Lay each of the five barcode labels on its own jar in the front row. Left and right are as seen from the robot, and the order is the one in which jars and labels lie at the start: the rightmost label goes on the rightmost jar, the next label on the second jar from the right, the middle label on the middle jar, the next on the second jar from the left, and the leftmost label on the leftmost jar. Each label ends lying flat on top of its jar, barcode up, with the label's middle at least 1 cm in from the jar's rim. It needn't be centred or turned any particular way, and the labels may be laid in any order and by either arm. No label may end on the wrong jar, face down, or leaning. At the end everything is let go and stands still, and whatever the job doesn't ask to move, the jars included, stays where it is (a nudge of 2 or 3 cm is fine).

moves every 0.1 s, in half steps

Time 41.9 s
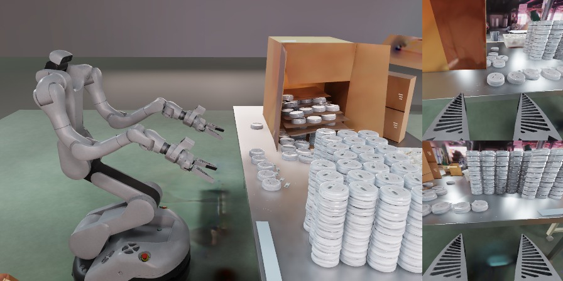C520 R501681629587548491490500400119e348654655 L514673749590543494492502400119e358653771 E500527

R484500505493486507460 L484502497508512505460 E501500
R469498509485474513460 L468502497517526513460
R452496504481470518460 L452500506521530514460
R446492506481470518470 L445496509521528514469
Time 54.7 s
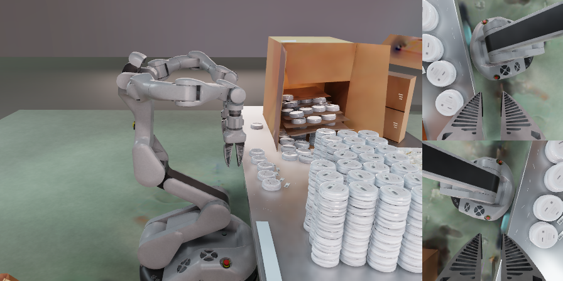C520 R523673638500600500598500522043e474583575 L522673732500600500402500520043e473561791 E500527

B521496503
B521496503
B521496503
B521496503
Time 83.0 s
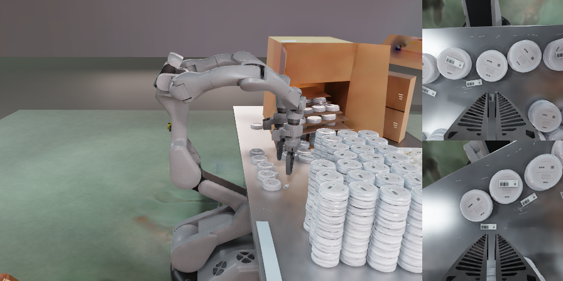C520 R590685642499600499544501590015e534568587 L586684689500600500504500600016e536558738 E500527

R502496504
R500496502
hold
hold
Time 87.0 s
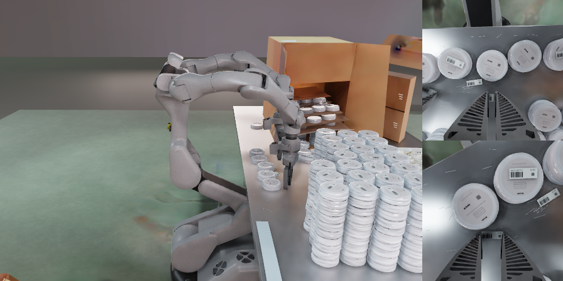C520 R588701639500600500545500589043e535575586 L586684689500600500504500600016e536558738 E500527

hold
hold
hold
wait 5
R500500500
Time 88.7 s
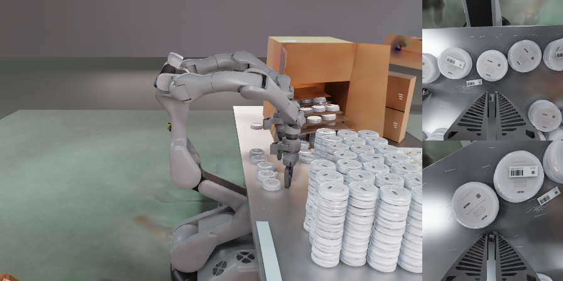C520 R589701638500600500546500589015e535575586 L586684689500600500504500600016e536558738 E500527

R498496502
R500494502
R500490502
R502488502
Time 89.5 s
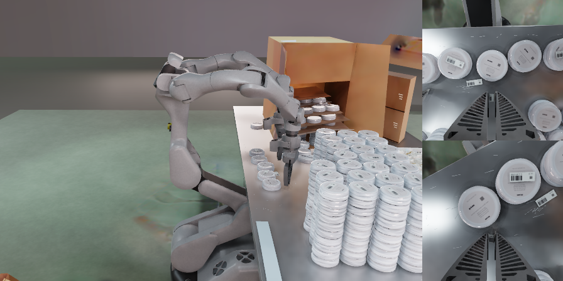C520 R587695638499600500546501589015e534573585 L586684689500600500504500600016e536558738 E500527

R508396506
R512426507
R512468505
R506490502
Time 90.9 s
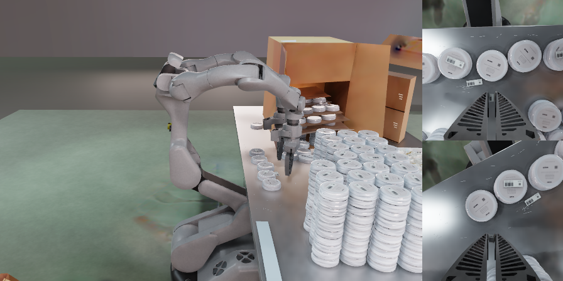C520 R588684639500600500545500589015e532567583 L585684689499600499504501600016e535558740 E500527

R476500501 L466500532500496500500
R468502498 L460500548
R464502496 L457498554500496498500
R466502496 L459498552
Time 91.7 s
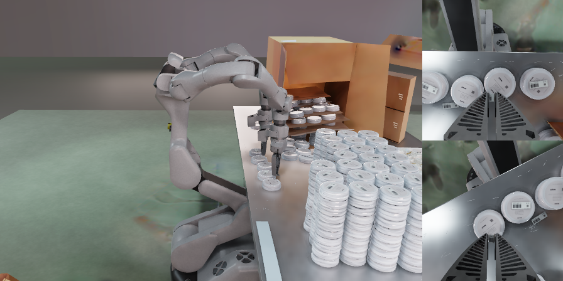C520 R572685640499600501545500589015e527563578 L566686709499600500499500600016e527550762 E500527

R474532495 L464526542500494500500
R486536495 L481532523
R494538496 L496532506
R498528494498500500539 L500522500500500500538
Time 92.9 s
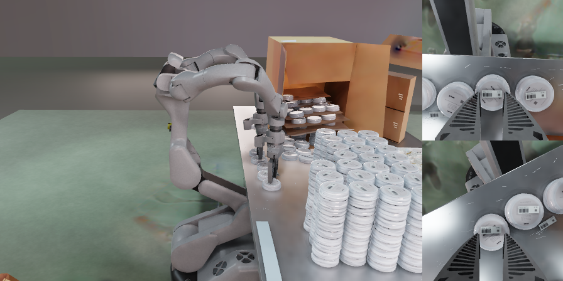C520 R570691639501600501545499589052e526565577 L563691713500600500496500600053e526552766 E500527

R498458500 L500472500
R496446502 L498468498
R498450506 L498478498
R498462506 L498492498
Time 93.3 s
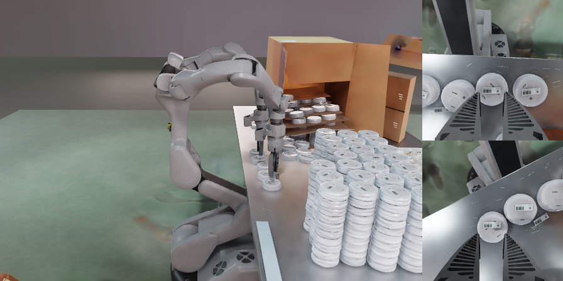C520 R570683638501600500546499589052e524561575 L563687713501600500496500600053e525550767 E500527

R496472506 L496498498
R496476506 L496498498
R496480506 L496498498
R496482506 L496498498
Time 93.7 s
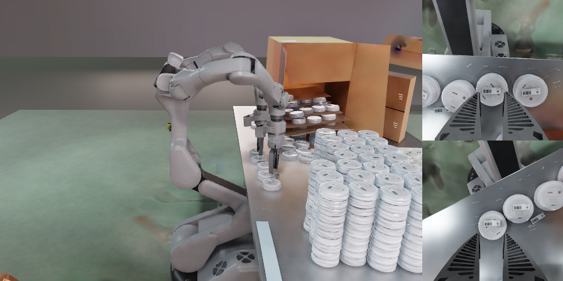C520 R571679638501600500546499589052e523559575 L563687713501600500496500600053e524550767 E500527

R496482506
R494482506e500482508
R494484506e500480508
R498490506
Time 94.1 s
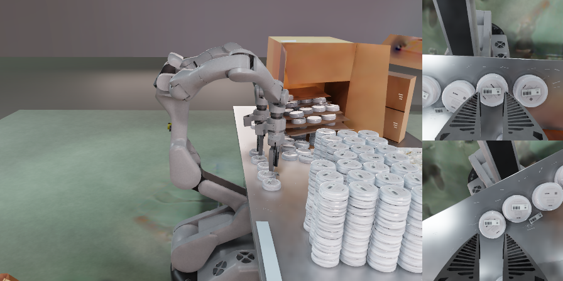C520 R570676639501600500546499589052e523557575 L563687713500600500496500600053e524549767 E500527

R496496506
R496498504
R496498504
R496498504
R494500504
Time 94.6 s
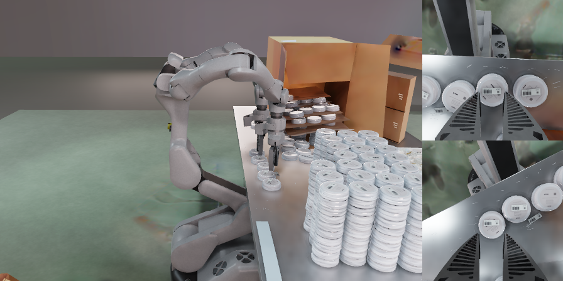C520 R570676639501600501546499589053e523556576 L563687713500600500496500600053e525549767 E500527

hold
hold
L511498479500500500492
L522494457500498500492
L529498445500496500495
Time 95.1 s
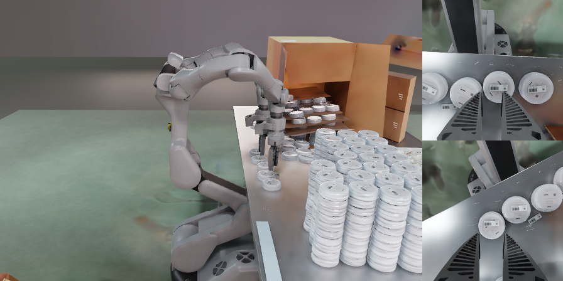C520 R570676639501600501545499589053e523556576 L565685708500600499496501600045e526549764 E500527

L531500439
L524502453
L524508451502498502500
L529512441502496502500
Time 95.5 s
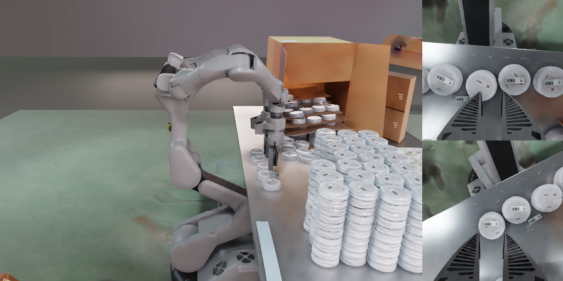C520 R570676639501600501545499589053e523556576 L572685696500600500493500600045e531552752 E500527

L520512451
L520518451500498500500
L525520447e515516439
L522520451500496500500e513516437
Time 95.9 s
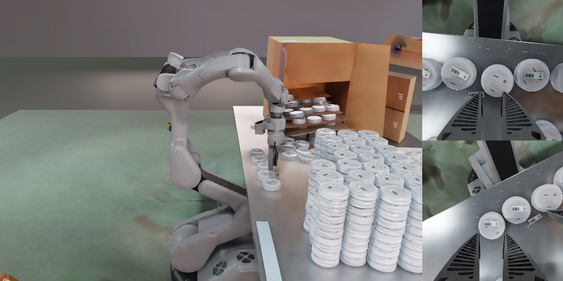C520 R570676639501600501545499589053e523556576 L576687686500600499491501600045e534555742 E500527

L513512471
L509512476
L511514475
L509514474
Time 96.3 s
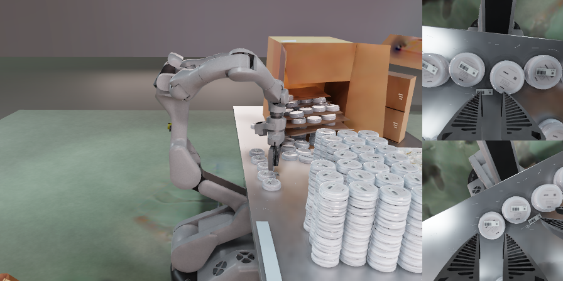C520 R570676639501600501545499589053e523556576 L579689680500600499490501600045e535557736 E500527

L507514480
L507510482
L505508486e499502472
L503508488e499500472
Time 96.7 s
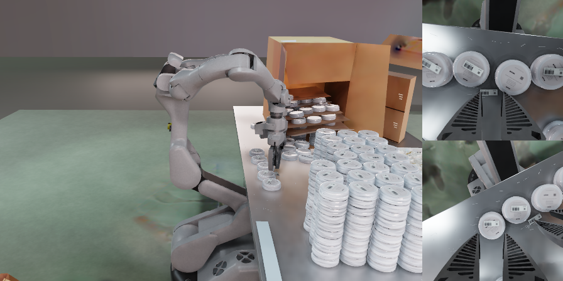C520 R570676639501600501545499589053e523556576 L580691678500600499490501599045e536559732 E500527

L509504488500498500500
L509506488
L504508490
L500506492
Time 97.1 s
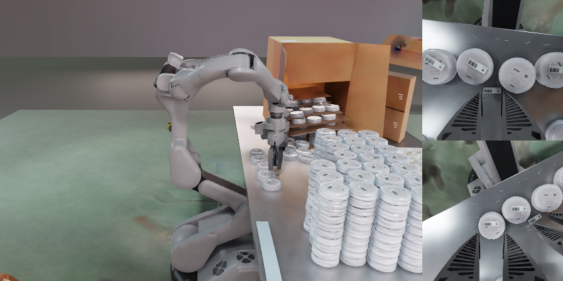C520 R570676639501600501545499589053e523556576 L581691675500600499489501599045e536560728 E500527

L500504496
hold
hold
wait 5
L500516502
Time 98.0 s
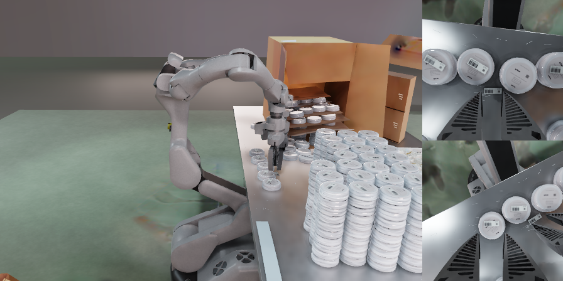C520 R570676639501600501545499589053e523556576 L581692675499600499489501599045e536561728 E500527

L502528504
L504530506
L504526506
L504522504
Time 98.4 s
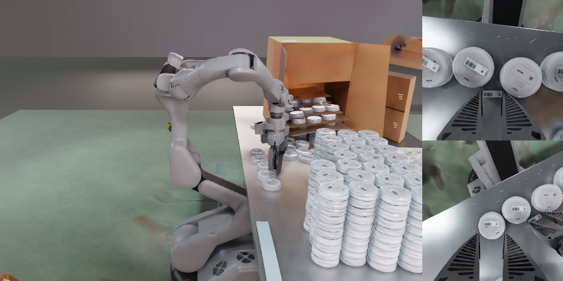C520 R570676639501600501545499589053e523556576 L581697675499600499489501599045e537564727 E500527

L506518504
L506516504
L504512504
L502508504
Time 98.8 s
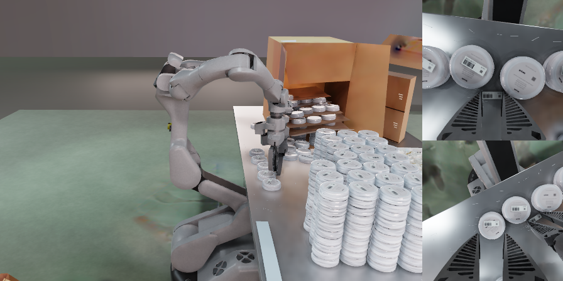C520 R570676639501600501545499589053e523556576 L581699675499600499489501599045e537566727 E500527

L504506504
L504510504
L504514504
L504510504
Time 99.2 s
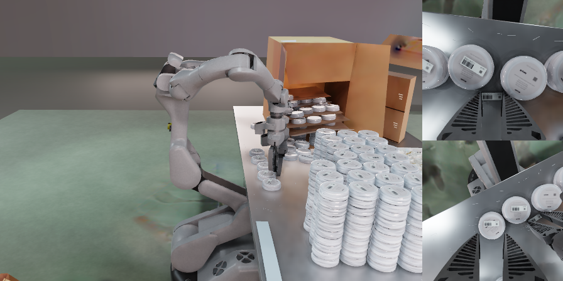C520 R570676639501600501545499589053e523556576 L581700675499600499489501599045e537566726 E500527

L504506504
L504506504
L504506504
L504506504
L504506504
L504506504
L504506504
L504504504
L504502504502500498500
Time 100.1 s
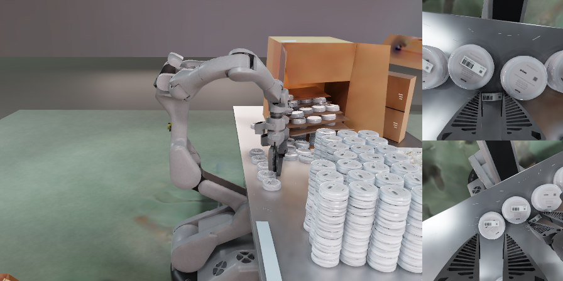C520 R570676639501600501545499589053e523556576 L581700675499600499489501599045e537566726 E500527

L504502504502500498472
L504502504502500498472
L502502502502500498489
L504502502
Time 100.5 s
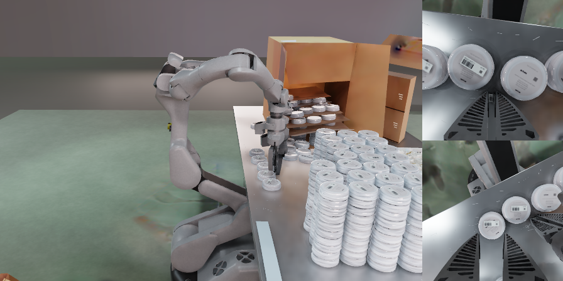C520 R570676639501600501545499589053e523556576 L581701675499600500489500599015e537566726 E500527

L504500504
L504500504
L504500504
L502498504
L502496504
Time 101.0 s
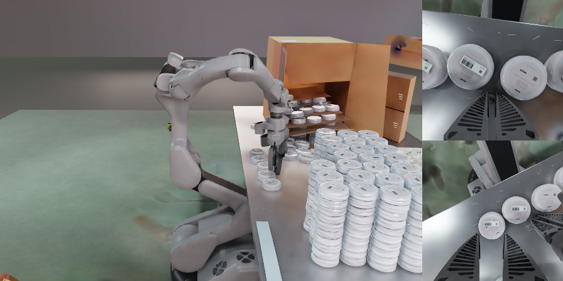C520 R570676639501600501545499589053e523556576 L582701676500600500489500599016e537566726 E500527

L502494502
L502492500
L500490498
L500490498
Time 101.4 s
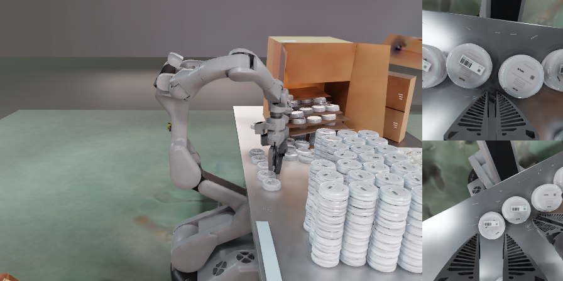C520 R570676639501600501545499589053e523556576 L582700676500600501489499599016e537565726 E500527

L500476496
L498464496
L498430494
L498402496
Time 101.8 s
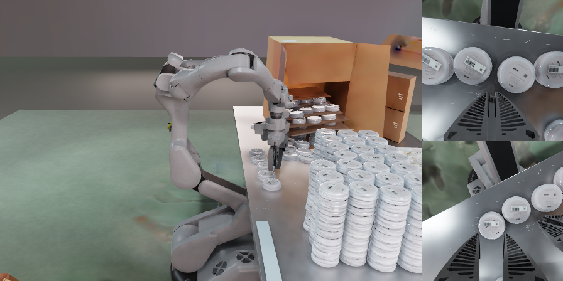C520 R570676639501600501545499589053e523556576 L582690676500600501489499599016e536560728 E500527

L502432496
L502474496
L496496496
L494496496
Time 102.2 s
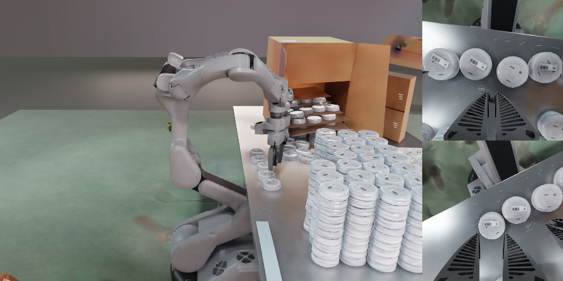C520 R570676639501600501545499589053e523556576 L582684676501600501489499599016e535556729 E500527

L494496496
L498498496
hold
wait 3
L490500510
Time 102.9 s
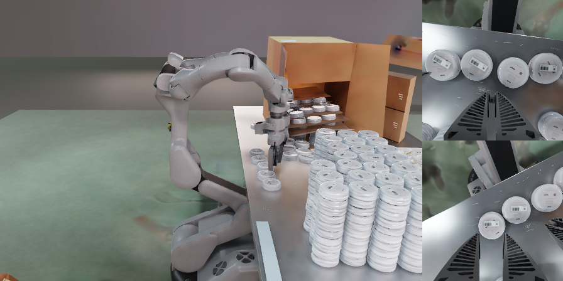C520 R570676639501600501545499589053e523556576 L581684676500600501489499599016e534555730 E500527

L479502519
L472500535
L468498545
L468502547
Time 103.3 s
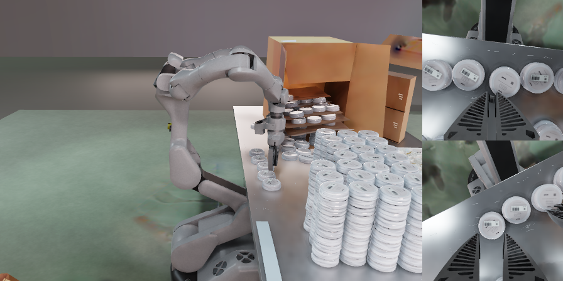C520 R570676639501600501545499589053e523556576 L574684682499600500489499599016e533551737 E500527

L468508547498500498500
L472518539
L480526531
L493532516
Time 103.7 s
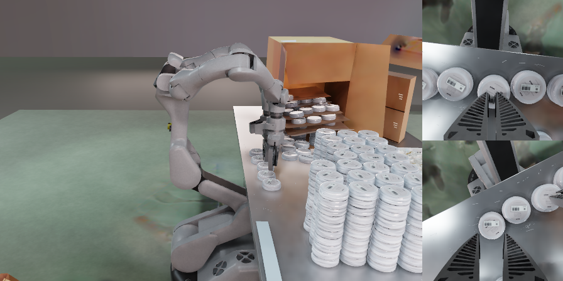C520 R570676639501600501545499589053e523556576 L568689689499600500489500599016e532549743 E500527

L502532506
L502522502500500500538
L504510502500500500538
L504504502500500498520
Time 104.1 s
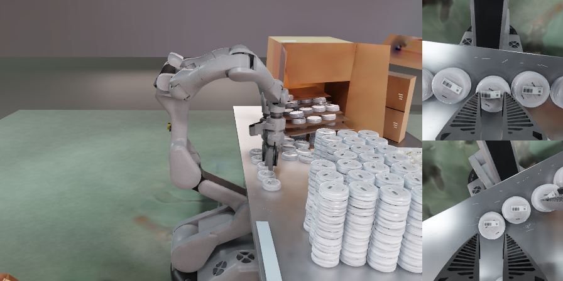C520 R570676639501600501545499589053e523556576 L568692689499600499489501599051e533551743 E500527

hold
L504502502
L506500504
L506500502
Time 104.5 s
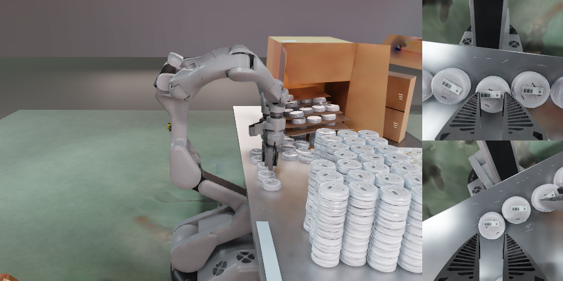C520 R570676639501600501545499589053e523556576 L568692689500600499489501599052e532551743 E500527

L504488500
L502476500
L498458500
L496446498
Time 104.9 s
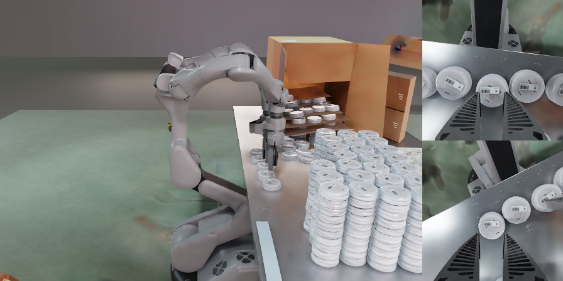C520 R570676639500600501545499589053e523556576 L569686690500600500489500599052e531548744 E500527

L498434498
L498428500
L498454500
L498484498
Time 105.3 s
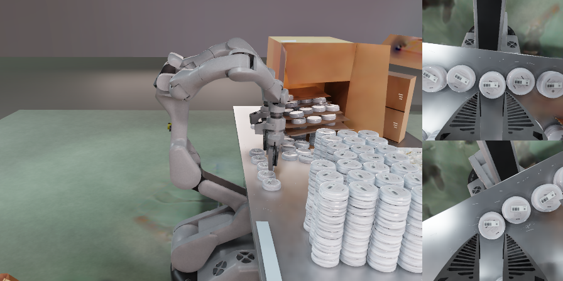C520 R570676639500600501545499589053e523556576 L569676690501600500489500599052e528542746 E500527

L494498498
L494498498
L494498498
L496498498
hold
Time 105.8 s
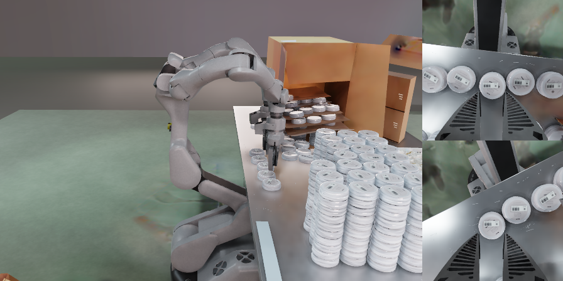C520 R570676639500600501545499589053e523556576 L568676690500600500489500599052e528542746 E500527

hold
hold
hold
hold
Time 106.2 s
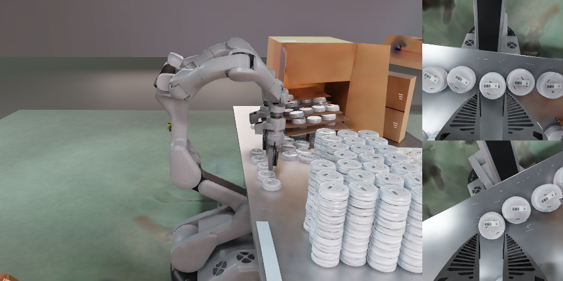C520 R570676639500600501545499589053e523556576 L568676689500600500489501599052e528542746 E500527

hold
hold
hold
hold
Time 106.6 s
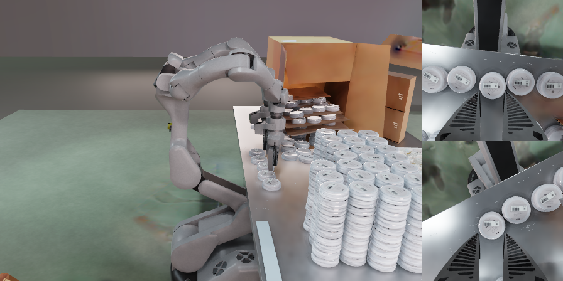C520 R570676639500600501545499589053e523556576 L568676689500600500489501599052e528542746 E500527

hold
hold
hold
hold
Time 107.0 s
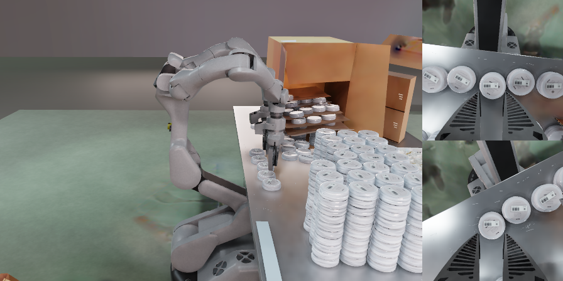C520 R570676639500600501545499589053e523556576 L568676689500600500489501599052e528542746 E500527

done
